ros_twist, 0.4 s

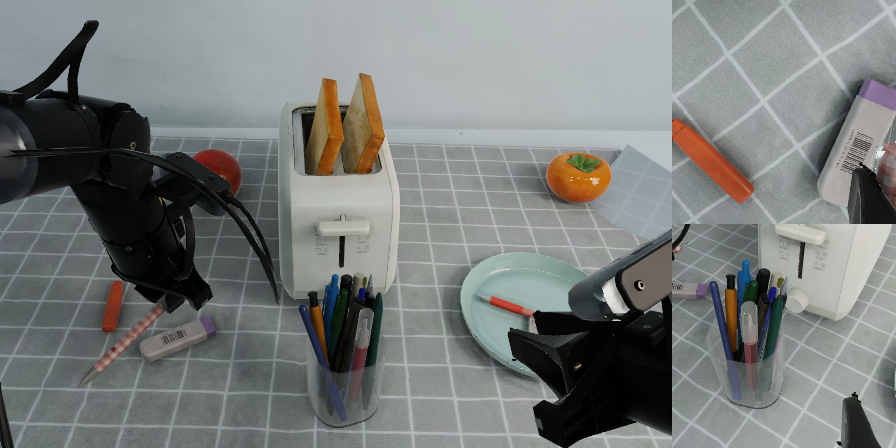R 260 -131 195, 71 44 -55, 53 -85 1, 22. L 395 184 82, 18 -3 -98, -62 -78 -9, 12. Camera 16 29 525, 74 -3 -67, -1 -100 3

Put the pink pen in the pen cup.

right_twist: {linear: {x: 0.000, y: 0.000, z: 0.000}, angular: {x: 0.00, y: 0.00, z: 0.00}}
right_gripper: {position: 0.023}
left_twist: {linear: {x: -0.043, y: -0.090, z: 0.089}, angular: {x: -0.35, y: -0.58, z: -0.02}}
left_gripper: {position: 0.008}
